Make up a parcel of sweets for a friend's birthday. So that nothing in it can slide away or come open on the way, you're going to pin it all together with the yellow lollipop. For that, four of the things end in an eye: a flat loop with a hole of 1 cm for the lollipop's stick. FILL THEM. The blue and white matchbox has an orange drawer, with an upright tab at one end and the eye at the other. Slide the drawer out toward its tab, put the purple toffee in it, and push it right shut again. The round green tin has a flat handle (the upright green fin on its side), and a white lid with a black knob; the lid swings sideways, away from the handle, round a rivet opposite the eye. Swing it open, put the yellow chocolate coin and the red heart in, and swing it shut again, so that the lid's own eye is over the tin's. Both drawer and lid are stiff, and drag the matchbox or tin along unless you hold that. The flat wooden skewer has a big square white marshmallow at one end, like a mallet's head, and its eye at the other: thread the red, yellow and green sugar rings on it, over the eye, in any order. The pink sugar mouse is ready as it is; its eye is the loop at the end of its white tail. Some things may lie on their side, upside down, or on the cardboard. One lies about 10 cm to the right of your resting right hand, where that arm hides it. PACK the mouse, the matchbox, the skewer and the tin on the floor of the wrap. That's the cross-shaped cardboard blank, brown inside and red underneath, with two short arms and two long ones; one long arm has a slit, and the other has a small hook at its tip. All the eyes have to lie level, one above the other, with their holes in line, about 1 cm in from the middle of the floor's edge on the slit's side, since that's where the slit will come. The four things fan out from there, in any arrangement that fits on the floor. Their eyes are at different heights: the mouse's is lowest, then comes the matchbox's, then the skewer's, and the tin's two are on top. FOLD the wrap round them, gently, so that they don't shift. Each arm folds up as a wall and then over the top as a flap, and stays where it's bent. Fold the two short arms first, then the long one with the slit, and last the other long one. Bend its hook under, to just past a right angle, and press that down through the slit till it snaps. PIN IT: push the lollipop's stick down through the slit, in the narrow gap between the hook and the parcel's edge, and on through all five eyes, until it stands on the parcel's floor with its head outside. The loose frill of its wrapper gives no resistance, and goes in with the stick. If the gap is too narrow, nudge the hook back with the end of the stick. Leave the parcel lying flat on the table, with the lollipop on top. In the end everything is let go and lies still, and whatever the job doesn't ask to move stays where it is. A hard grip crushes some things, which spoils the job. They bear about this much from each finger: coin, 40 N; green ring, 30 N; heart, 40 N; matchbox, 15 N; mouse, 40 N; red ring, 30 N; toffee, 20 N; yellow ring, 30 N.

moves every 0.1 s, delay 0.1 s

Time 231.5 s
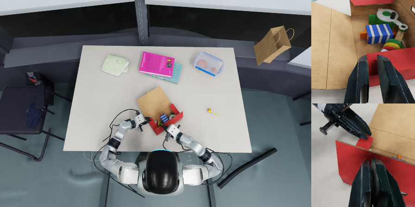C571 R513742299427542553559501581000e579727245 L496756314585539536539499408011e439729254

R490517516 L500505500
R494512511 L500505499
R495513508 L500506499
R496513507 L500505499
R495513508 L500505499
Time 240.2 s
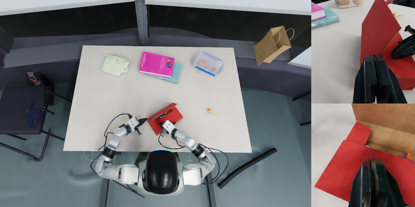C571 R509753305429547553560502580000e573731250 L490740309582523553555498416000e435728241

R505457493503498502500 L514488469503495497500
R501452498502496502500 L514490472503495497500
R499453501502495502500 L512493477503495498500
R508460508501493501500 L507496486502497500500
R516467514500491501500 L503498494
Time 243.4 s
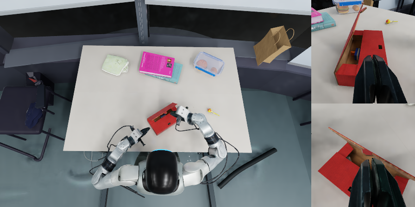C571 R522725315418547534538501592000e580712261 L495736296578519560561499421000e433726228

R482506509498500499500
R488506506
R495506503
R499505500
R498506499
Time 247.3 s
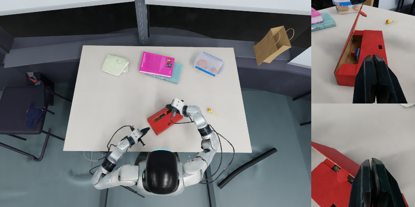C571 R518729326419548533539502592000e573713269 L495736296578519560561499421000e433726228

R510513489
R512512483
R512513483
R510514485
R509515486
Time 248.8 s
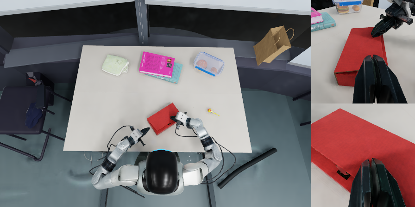C571 R526751314418547534539501592000e578723255 L495736296578519560561499421000e433726228

R502512498
R502511498
R501511498
R501514498
R502514497497501499500
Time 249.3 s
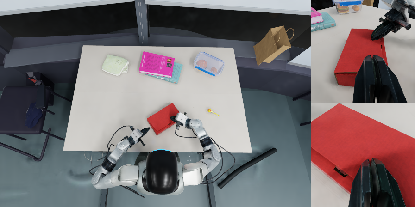C571 R526753314418545534538499593000e577724255 L495736296578519560561499421000e433726228

R503512496496501499500
R503509496496501499500
R503509496496501499500
R503509496496501499500
R503509496496501499500
R503509496496501499500
R503509496496501499500
R503509496496501499500
R503504496496501499536
R503499496496501499536
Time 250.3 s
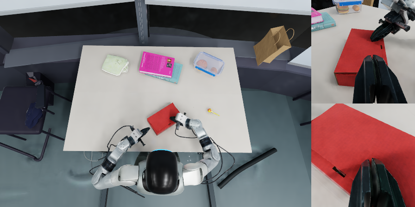C571 R526754315418545535538499592005e577725255 L495736296578519560561499421000e433726228

R502493495496500499526
R501486496497500499507
R512479501498506500500
R523475505497512500500
R534482508496518500500
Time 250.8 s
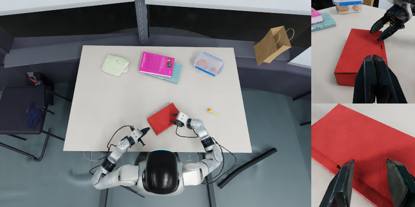C571 R529750314420549536542502591035e579722254 L495736296578519560561499421000e433726228

R538490509496520499500
R527495506497514500500
R529495507498514500500
R534496508497517499500
R529497507497514499500
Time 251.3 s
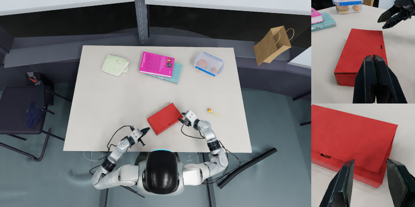C571 R542747317432552551562505578035e584718249 L495736296578519560561499421000e433726228

R529497507497514499500
R534498508497517499500
R531499506497514499500
R532498507497515499500
R537498508497517499500
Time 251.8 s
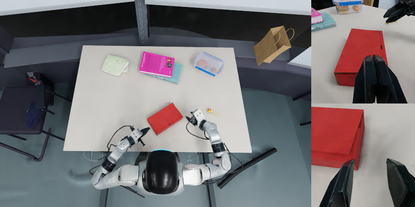C571 R554747319445556562577507563035e586716246 L495736296578519560561499421000e433726228

R532499506497515498500
R534499506497516499500
R538499507496518498500
R532499506497514499500
R534499506497515498500
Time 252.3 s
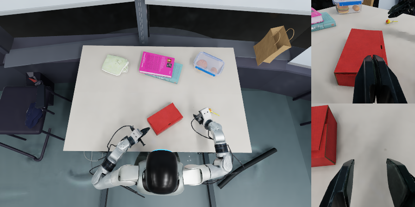C571 R568747322461560570590507544035e586714245 L495736296578519560561499421000e433726228

R538498507497517498500
R532498505497514498500
R534498505497515498500e499500504
R538498506497518498500e498500507
R533498505498515498500
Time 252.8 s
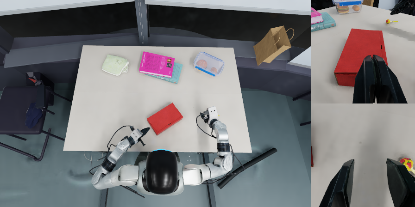C571 R580747324476564573597508525035e586713247 L495736296578519560561499421000e433726228

R535500504496516498500
R539501505496517498500
R532500504497514498500
R534504502495515498500
R537504503495517498500
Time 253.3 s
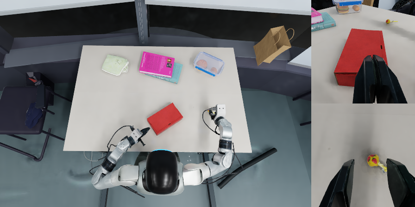C571 R593747327494567574600506502035e585713251 L495736296578519560561499421000e433726228

R531504502496514498500
R532509500495515498500
R531510501495515497500
R531510501495514498500
R523515497496510497500
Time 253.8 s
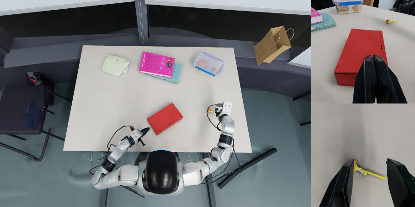C571 R605748330510570571598505481035e583711257 L495736296578519560561499421000e433726228

R515517496497507497500
R508516498498504498500
R508513499499504498500
R507510499499503498500
R505507500
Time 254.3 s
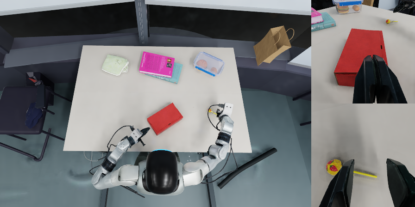C571 R610755329517572567596503472035e581713260 L495736296578519560561499421000e433726228

R506506499499502498500
R505507500
R504507500499502498500
R504504499
R503501499
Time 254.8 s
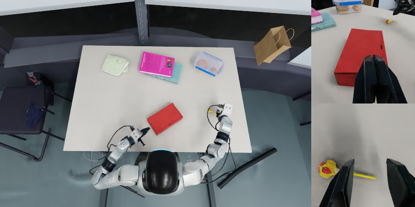C571 R611758329520572566595503469035e580713262 L495736296578519560561499421000e433726228

R503499500
R503499500
R503499499
R502499500
R502498500
